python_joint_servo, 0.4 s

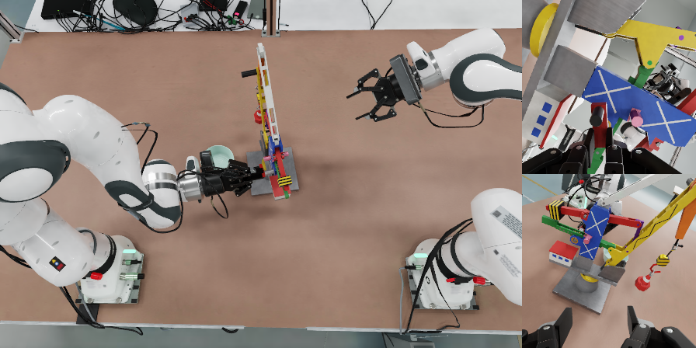R joints -83 59 101 -146 -5 143 -101, 398 -232 294, -13 81 -57, 84 40 37, 63. L joints -38 12 -13 -161 -151 97 61, 233 41 188, 21 -98 1, 45 10 89, 16. Camera -124 9 1060, 38 3 -93, 2 -100 -3
right.servo_j([-1.442, 1.028, 1.762, -2.551, -0.092, 2.496, -1.771])
right.gripper.move(0.063)
left.servo_j([-0.670, 0.215, -0.225, -2.809, -2.640, 1.697, 1.059])
left.gripper.move(0.016)

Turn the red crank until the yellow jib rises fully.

right.servo_j([-1.442, 1.030, 1.762, -2.551, -0.092, 2.496, -1.771])
right.gripper.move(0.064)
left.gripper.move(0.036)
